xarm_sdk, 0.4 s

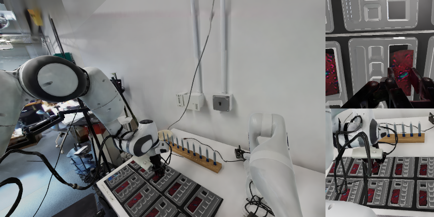R 525 145 37, 1 1 -100, -15 99 0, 29. Camera 290 -402 644, 50 80 -34, 81 -57 -16
arm.set_servo_cartesian([525.3, 145.4, 37.0, 179.8, 0.5, -171.6])
arm.set_gripper_position(281)

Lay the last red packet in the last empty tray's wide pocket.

arm.set_servo_cartesian([523.1, 145.3, 38.8, 179.7, 0.2, -171.3])
arm.set_gripper_position(0)
